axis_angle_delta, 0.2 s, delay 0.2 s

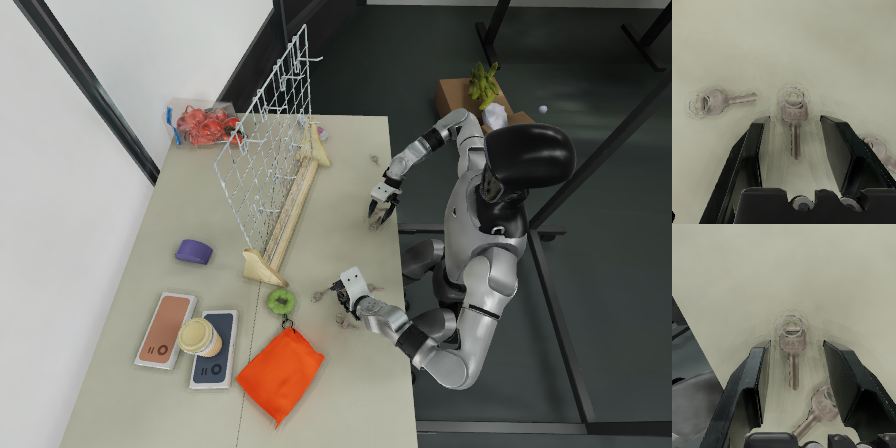R 211 -132 27, 31 64 -71, 87 -48 -6, 36. L 282 99 28, 40 -58 -71, -83 -55 -1, 36. Camera 276 420 885, 6 -52 -85, -99 -11 0

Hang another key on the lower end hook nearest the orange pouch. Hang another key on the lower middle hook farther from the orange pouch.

right position: 0.1 0.4 -1.2; rotation: -0.37 0.83 0.42 0.4; gripper: 3.7
left position: 0.2 -0.3 -1.4; rotation: 0.66 -0.01 0.75 0.8; gripper: 3.7
